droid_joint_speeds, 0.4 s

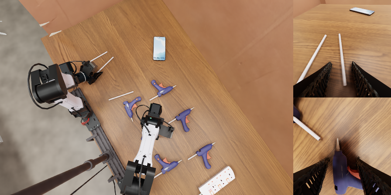R joints 44 118 77 -53 11 94, 288 -24 15, 13 -16 -98, -75 -66 0, 62. L joints 79 93 14 18 52 55, 172 447 14, 83 15 -54, 18 -98 0, 45. Camera 218 -18 999, 11 17 -98, 85 -52 1

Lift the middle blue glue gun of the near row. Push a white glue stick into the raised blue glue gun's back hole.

[0.00, 0.01, 0.01, -0.01, 0.01, 0.01, 0.79, 0.00, 0.00, 0.00, -0.01, 0.00, 0.01, 1.00]
